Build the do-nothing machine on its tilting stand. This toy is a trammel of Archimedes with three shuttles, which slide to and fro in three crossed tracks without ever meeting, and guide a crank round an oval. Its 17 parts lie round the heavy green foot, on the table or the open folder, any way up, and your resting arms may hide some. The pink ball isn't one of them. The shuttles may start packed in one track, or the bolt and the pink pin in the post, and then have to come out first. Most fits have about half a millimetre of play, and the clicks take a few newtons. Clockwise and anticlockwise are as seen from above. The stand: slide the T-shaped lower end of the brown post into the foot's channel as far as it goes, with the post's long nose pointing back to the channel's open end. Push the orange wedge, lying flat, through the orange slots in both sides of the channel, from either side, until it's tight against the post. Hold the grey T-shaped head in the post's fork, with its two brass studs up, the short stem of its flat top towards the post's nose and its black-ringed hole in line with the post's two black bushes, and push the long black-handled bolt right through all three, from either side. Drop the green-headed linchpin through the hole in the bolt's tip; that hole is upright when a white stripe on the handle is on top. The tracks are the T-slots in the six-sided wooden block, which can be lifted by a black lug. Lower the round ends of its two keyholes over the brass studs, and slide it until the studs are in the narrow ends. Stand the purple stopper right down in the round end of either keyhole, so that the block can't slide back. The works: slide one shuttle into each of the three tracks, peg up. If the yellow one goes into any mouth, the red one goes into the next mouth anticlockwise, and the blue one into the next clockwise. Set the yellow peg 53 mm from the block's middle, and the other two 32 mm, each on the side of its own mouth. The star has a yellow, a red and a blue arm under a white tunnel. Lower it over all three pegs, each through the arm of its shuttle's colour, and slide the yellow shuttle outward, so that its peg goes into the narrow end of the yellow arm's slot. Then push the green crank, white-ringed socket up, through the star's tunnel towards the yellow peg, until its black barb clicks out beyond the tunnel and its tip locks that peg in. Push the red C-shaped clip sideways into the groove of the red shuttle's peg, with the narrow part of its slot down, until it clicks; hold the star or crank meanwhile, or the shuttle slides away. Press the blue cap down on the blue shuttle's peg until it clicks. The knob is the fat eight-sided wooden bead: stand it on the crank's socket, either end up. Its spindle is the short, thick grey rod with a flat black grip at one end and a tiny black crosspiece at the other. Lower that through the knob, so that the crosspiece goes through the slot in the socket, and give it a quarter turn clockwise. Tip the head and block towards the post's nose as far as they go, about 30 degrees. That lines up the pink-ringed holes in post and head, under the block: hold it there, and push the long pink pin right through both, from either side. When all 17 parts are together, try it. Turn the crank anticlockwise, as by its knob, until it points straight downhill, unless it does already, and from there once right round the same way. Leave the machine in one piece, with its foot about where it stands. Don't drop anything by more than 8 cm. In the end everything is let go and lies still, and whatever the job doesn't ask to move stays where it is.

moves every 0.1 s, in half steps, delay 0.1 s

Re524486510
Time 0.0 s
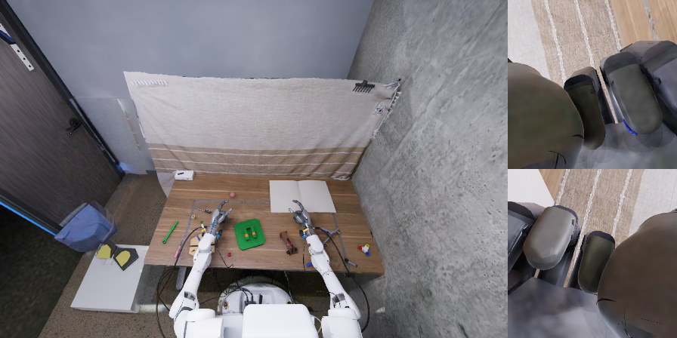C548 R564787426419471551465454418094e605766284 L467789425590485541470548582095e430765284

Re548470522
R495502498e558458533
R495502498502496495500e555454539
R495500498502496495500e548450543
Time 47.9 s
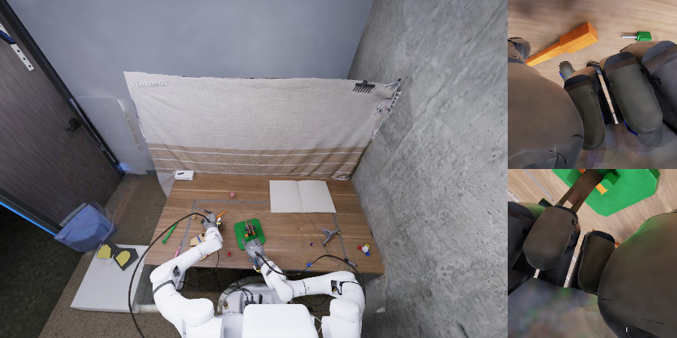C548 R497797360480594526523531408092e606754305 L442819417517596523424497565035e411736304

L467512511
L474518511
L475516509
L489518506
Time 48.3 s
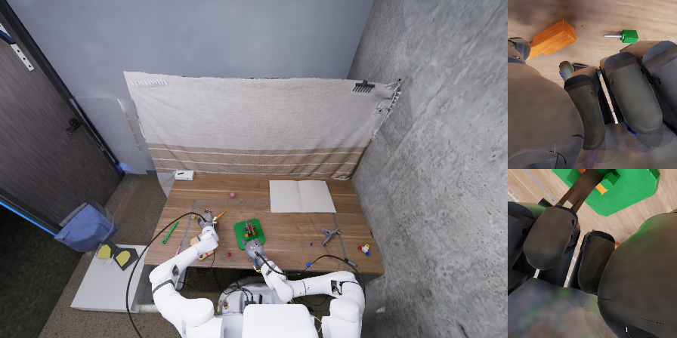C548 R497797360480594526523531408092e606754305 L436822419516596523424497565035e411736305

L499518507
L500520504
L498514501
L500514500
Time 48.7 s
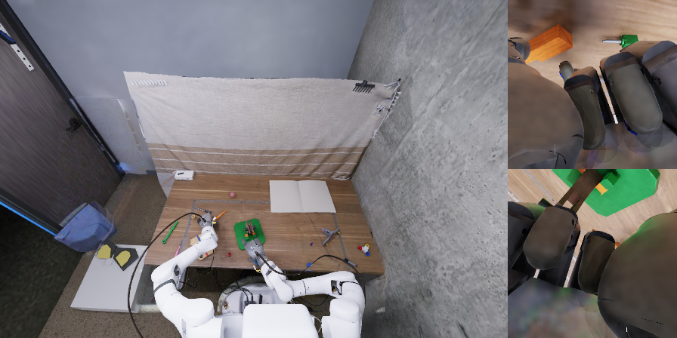C548 R497797360480594526523531408092e606754305 L435825420516596524424497565035e412737305

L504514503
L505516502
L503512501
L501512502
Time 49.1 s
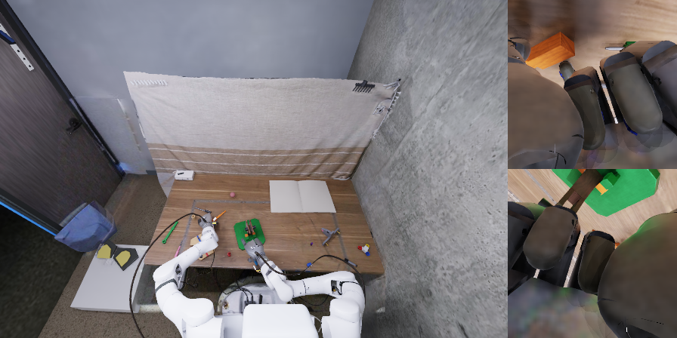C548 R497797360480594526523531408092e606754305 L436827420516596523424497565035e413738306

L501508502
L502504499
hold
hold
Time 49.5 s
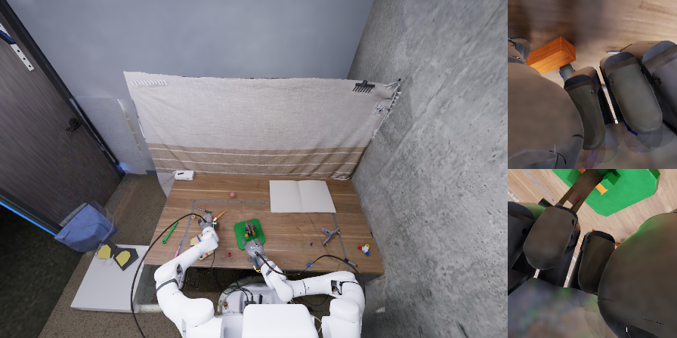C548 R497797360480594526523531408092e606754305 L436828421516596523424497565035e414738306

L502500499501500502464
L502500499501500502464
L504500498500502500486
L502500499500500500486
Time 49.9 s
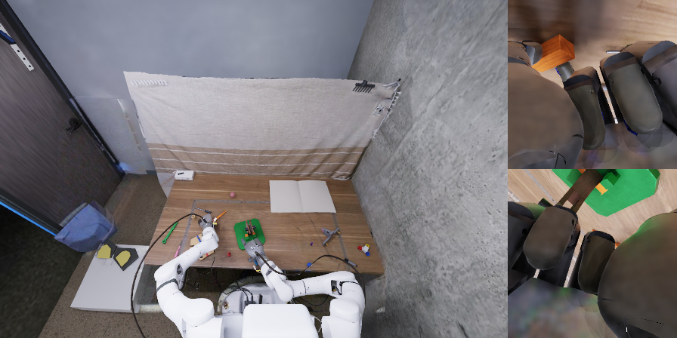C548 R497797360480594526523531408092e606754305 L436828421515596524424496565016e414738306

L497500499500500500486
hold
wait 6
L502478499
L502456499
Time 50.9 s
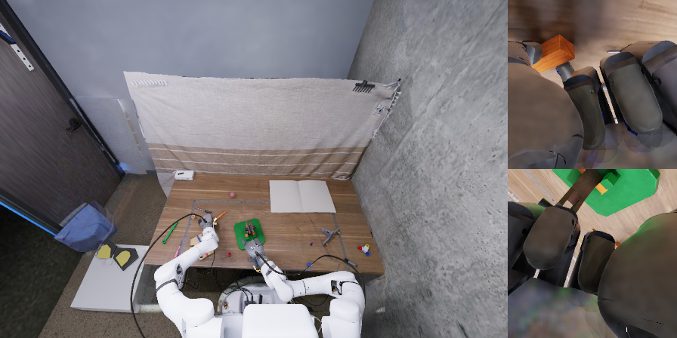C548 R497797360480594526523531408092e606754305 L436827420515596523424497565016e413737305

L511448487503508501490
L521454475504516500490
L528476451502522499490
L534490436502526499490
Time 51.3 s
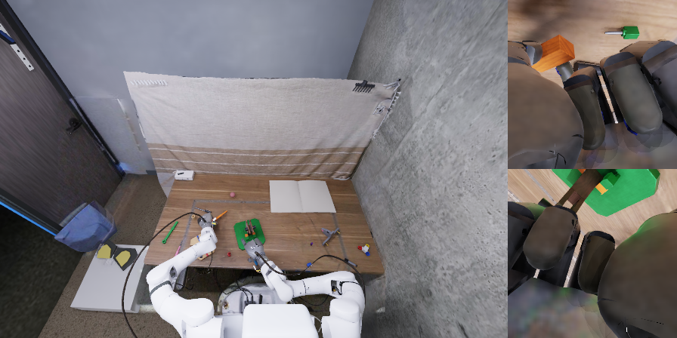C548 R497797360480594526523531408092e606754305 L439819415518596524430495571016e407733301

L530500441500524500490
L530502441500524500490
L534498436502526499490
L532500437502524499490
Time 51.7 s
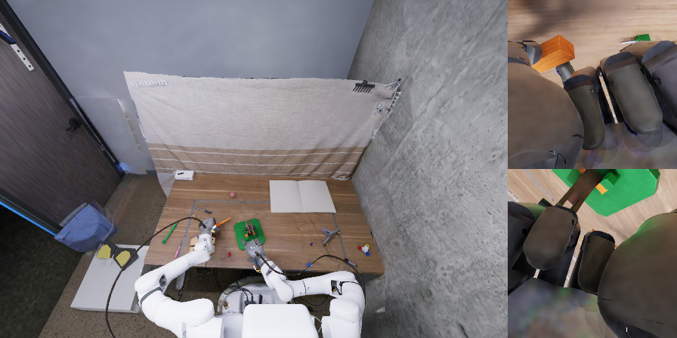C548 R497797360480594526523531408092e606754305 L445818404522595521444494583016e400729293

L531504436500526500490
L535500434500528500490
L529500439499524498490
L529502444501522497490
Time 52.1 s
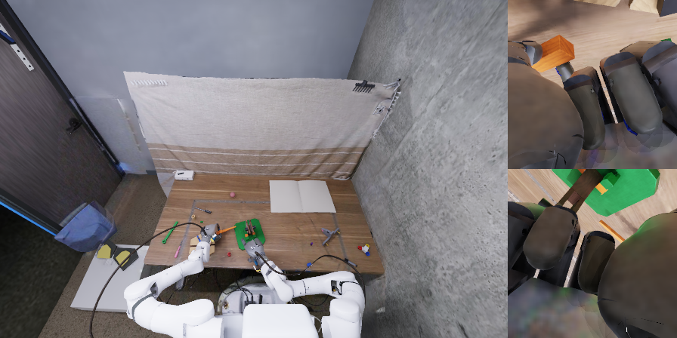C548 R497797360480594526523531408092e606754305 L451817392526595518460494591016e396724285

L527502449502520499490
L526504455500518500490
L526508472500512500490
L524510485500508500490
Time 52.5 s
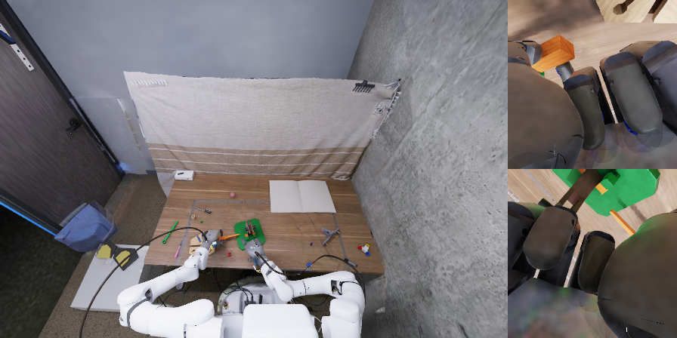C548 R497797360480594526523531408092e606754305 L456818384528595515471494595016e394722281

L525510491
L523510497
L519510501
L518508504
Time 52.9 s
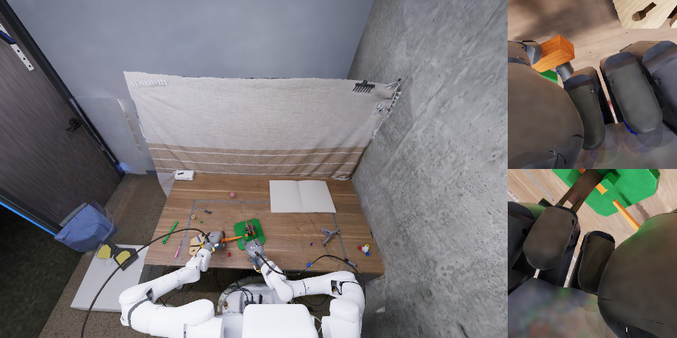C548 R497797360480594526523531408092e606754305 L460820383529595514472494596016e395724282

L514508506
L516508505
L514508504
L508504502
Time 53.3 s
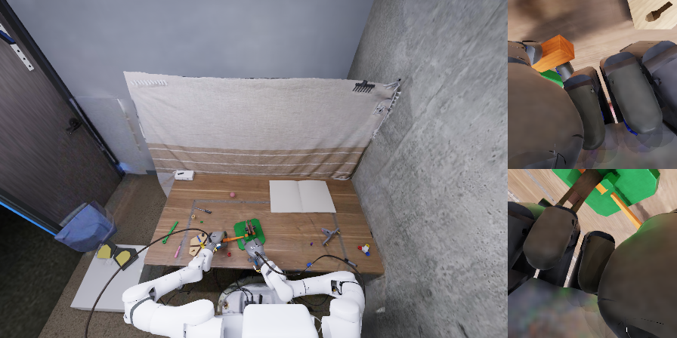C548 R497797360480594526523531408092e606754305 L462822383528595514472494596016e396725283

L505500502
hold
L504498503
L505498502
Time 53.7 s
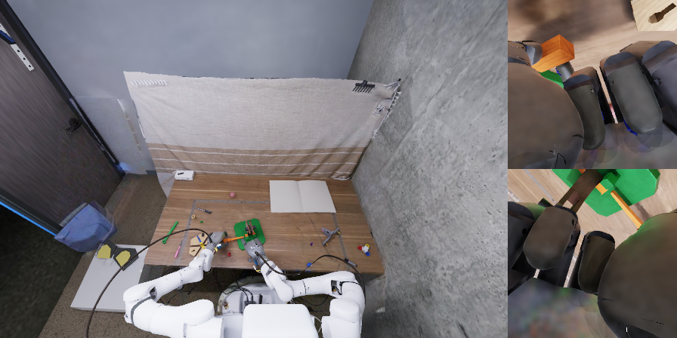C548 R497797360480594526523531408092e606754305 L462822383528595514472494596016e396726284

L505498502
L503498501
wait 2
L504498500502498499490
L508498498503496501490
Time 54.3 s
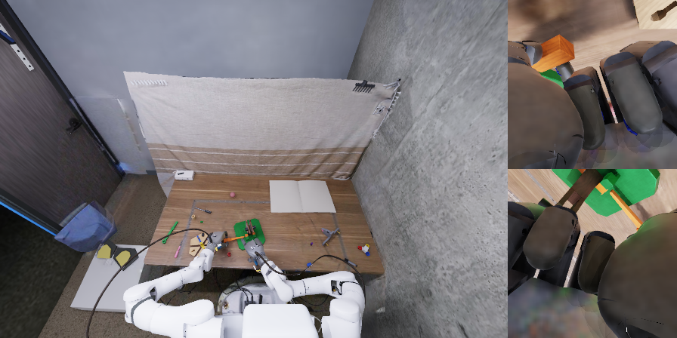C548 R497797360480594526523531408092e606754305 L462821384528595515472493596016e396726284

L512502496
L514502497
L513502500
L513500500
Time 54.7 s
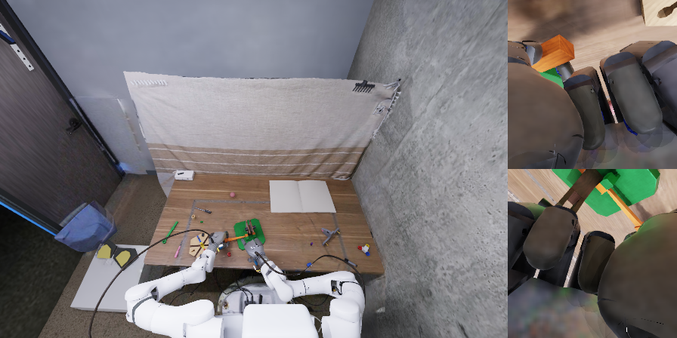C548 R497797360480594526523531408092e606754305 L465822384528595516471492595016e397727285

L514500501
L517500502
L514500501
L504500500
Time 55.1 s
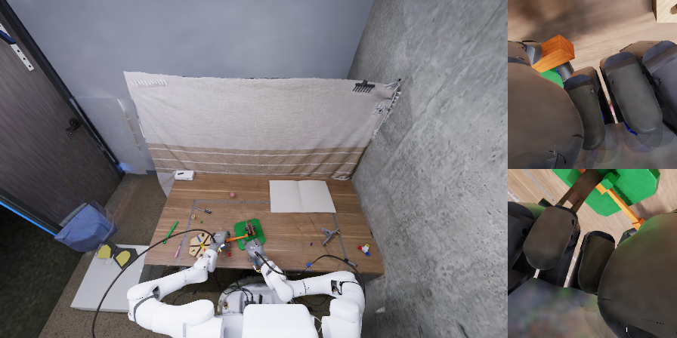C548 R497797360480594526523531408092e606754305 L467822384528595516471492595016e397728286

hold
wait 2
L511500503
L522500507
L531500506502500499490
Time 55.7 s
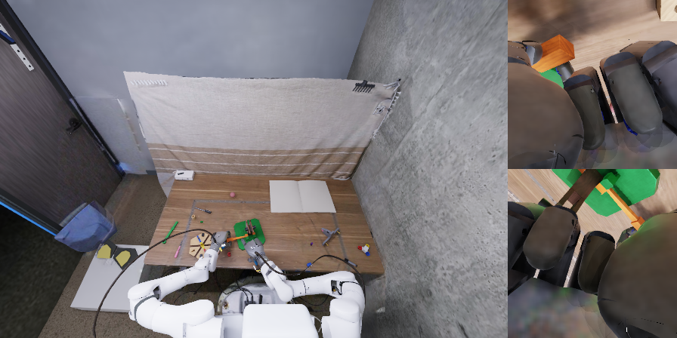C548 R497797360480594526523531408092e606754305 L469822384528595516471492595016e398730287

L531500506
L528500506
L522500504
L518500504
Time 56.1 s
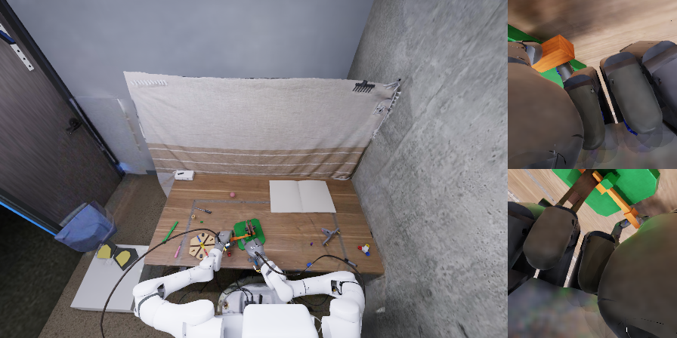C548 R497797360480594526523531408092e606754305 L474822386528595517471492595016e400732289

L511500503
L511500503
L511500503
L514500504
